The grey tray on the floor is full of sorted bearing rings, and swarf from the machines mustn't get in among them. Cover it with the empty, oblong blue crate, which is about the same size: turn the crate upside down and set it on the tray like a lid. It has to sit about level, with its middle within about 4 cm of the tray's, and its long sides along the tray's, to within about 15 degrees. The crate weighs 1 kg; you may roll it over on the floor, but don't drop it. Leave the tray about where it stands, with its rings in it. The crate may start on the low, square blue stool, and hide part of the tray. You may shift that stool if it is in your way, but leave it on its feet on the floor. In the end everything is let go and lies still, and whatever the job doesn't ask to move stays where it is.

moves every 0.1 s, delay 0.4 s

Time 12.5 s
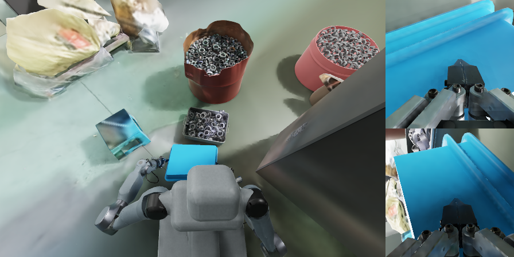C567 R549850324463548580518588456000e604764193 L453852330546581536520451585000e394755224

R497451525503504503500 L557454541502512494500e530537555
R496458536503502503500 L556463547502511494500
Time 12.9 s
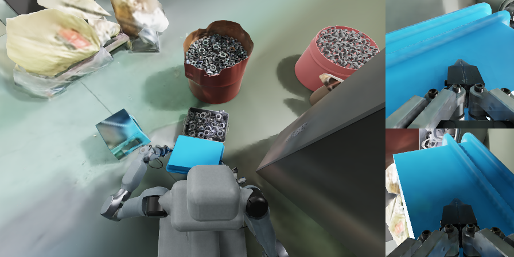C567 R557832326476549584512587452000e602757185 L464833347548582531534451580000e397763240

R492473559505499505500 L549485553500510494500
R490480563505497505500 L547491553499508494500
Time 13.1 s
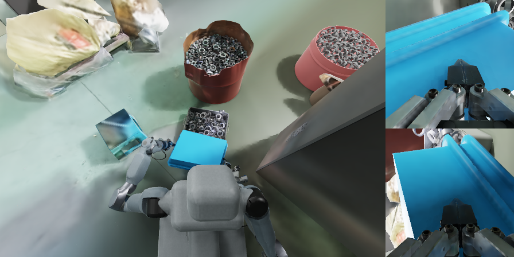C567 R561828328480550584511586451000e601757185 L469828354549582529537450579000e401769248

R488486563505496505500 L547493554499508494500
R485488563505496506500 L545493554500506494500
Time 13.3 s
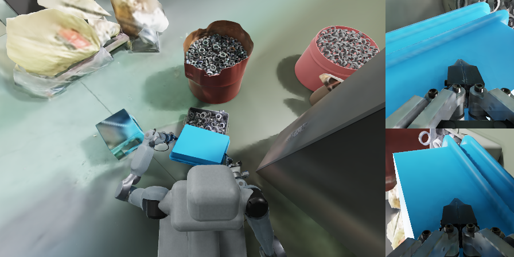C567 R565824338484551585509586450000e600763190 L474823368550582527541450576000e407772264

R484489563505496506500 L545493554500504494500
R482488559505497506500 L544491551501501494500
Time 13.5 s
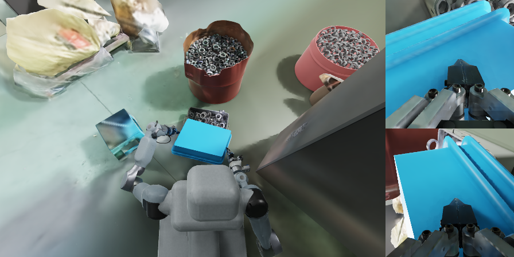C567 R568822347486550586507587451000e600769196 L477821377551582525543450575000e411773274

R480488555505497506500 L544489548502499494500
R477489547504497505500 L542489542502498494500
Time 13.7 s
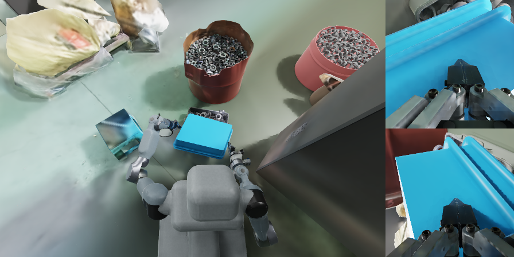C567 R572822362487548587505588452000e600778208 L481822392552583522546451574000e420771288

R474490541503497504500 L541489537503497494500
R472491533503497504500e497508533 L540489529503497494500
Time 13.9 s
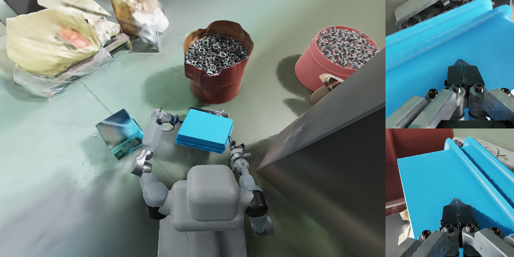C567 R575822374488546588503589454000e599783218 L484822403551583522545452575000e426768298

R471491528503497504500e499505529 L540489523503497494500
R469491515503495503500 L538488512502500494500
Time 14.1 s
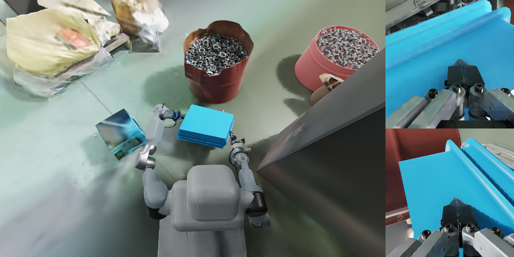C567 R577821384490545589500589455000e598787227 L486822412551582525542451576000e431765305

R468490506502494503500 L537487503502503495500
R467491501502494503500 L537487499502505495500
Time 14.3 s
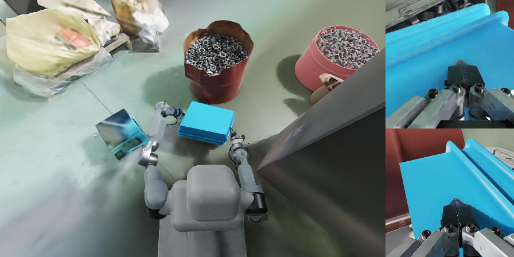C567 R579821391492544589499590456000e597789234 L487823420549582529538450578000e435763309

R468490501502494503500 L538487498502505494500
R468490501502494503500 L538486498502505494500
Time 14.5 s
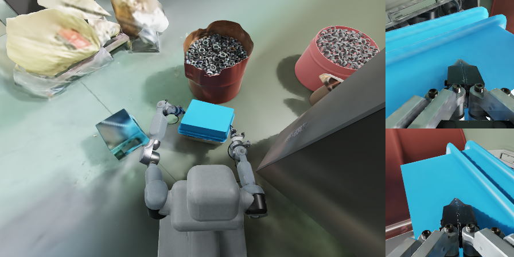C567 R579822396494543590498590456000e597790238 L488823424548582531534450579000e437762311

R468490501502493503500 L537486498502505494500e505499503
R468489501502493503500 L537486499502505494500
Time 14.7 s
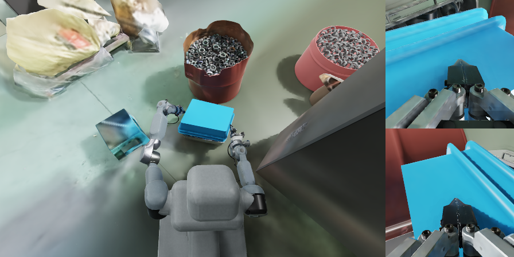C567 R579822396494543590498590456000e597790239 L488823425548582532533450580000e438762312

R468489501503493503500 L537485499502505494500
R467489501503493504500 L537485499502505494500
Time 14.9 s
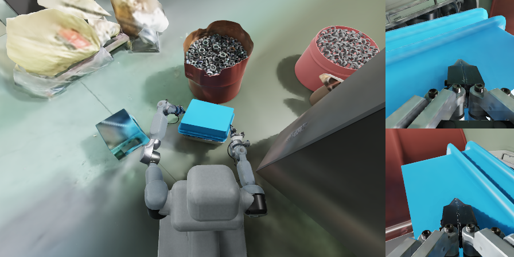C567 R579822396494544590498590456000e597790239 L488823425547582532533450580000e438762312

R467489501502493504500 L537485499502505494500
R467490500502493503500 L537485498502505493500
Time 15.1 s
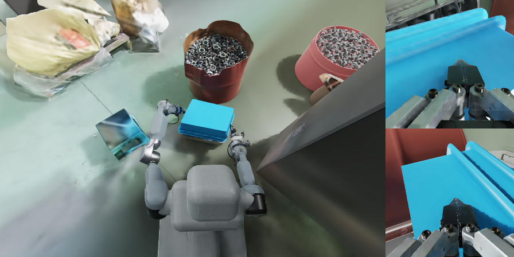C567 R579822396494544590498590456000e597790239 L488824424547582532534450580000e438761312

R468490500502493503500 L537485498502505493500
R468489501503493503500 L537485498502505493500
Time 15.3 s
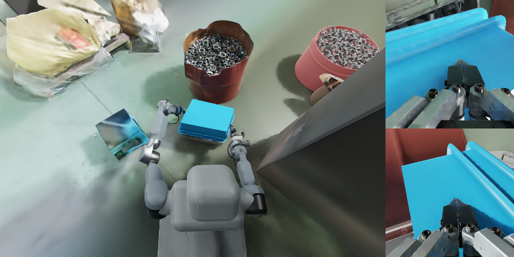C567 R579822397494543590498590456000e597790239 L488824425547582531534450580000e437761312

R467489501503493503500 L537485499502505494500
R467489500502493503500 L537485499502505494500
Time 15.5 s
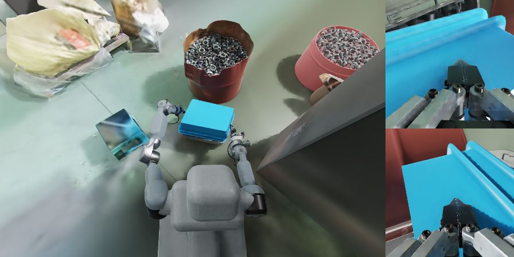C567 R579822397494544590497590456000e597790239 L488824425547583531534450580000e437761312

R467490500502493503500 L537485499502504493500
R467490500502493503500 L537485498502504493500
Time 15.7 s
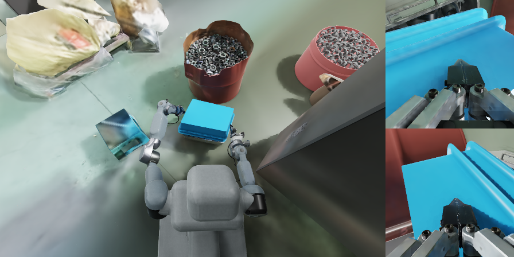C567 R579822397494544590497590456000e597790239 L488824425547582531534450580000e437761312

R468489500502493503500 L537485498502505494500
R468489500502493503500 L537484499503505494500
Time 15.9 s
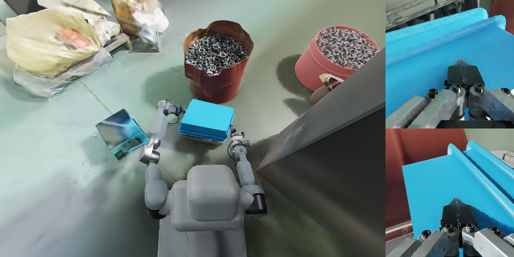C567 R579822397494543590497590457000e597790239 L488824425547583531534450580000e437761312

R467489501503493503500 L537484499503505494500
R467488501503493503500 L537484499503505494500
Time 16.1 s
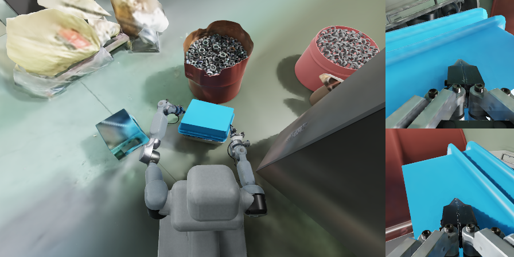C567 R579822397494544590497590456000e597790239 L488824425547582531534450580000e437761312

R467489501502493503500 L537485499502505494500
R467490500502493503500 L537485499502505494500
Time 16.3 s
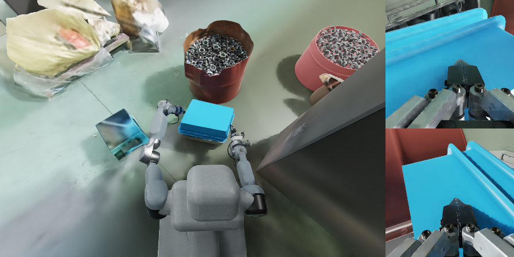C567 R579822397494544590497590456000e597790239 L488824425547582531534450580000e437761312

R467489500502493503500 L537485498502505494500
R468488501503493503500 L537485498502505494500
R468488501503493503500 L537485498502505494500
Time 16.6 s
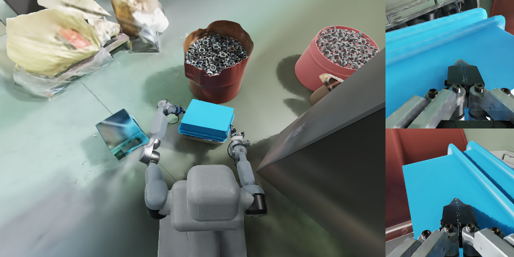C567 R579822397494543590498590456000e597790239 L488824425547582531534450580000e437761312

R467493501503493502500 L537490500504506494500
R467498502503492500500 L537495501505507494500
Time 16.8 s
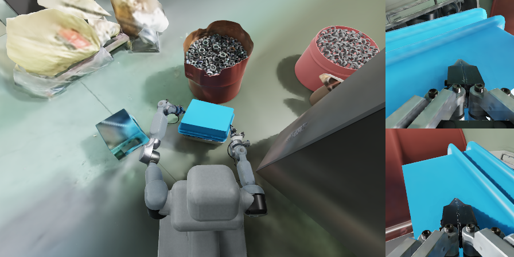C567 R579822397494544590498590456000e597790239 L488824425547582531534450580000e437761312

R466504503504492499500 L536503501505508494500
R465507504504491498500 L537508500505508495500
R466509504504491498500e503500507 L538509500504508495500
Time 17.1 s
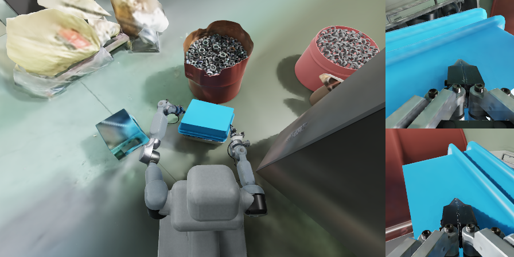C567 R580822397494543590498590457000e597790239 L488824425547582532534450579000e437761312

R466510503503492498500e504500508 L539508500504508495500e509497506
R466507502503493500500 L540504500504507494500e507496506
